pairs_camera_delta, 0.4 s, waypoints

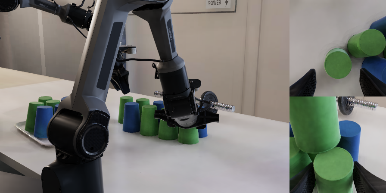R 122 66 918, 21 24 95, 97 5 -23, 49. L -74 -28 1087, 34 87 36, 42 20 -88, 57. Camera 321, 0 -98 -21

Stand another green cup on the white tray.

R: position x=+0 y=+0 z=+0 rotation rx=+0.1 ry=+0.0 rz=+0.0 grip=-4 | L: position x=+14 y=+41 z=+15 rotation rx=+0.2 ry=-0.2 rz=-0.5 grip=+1
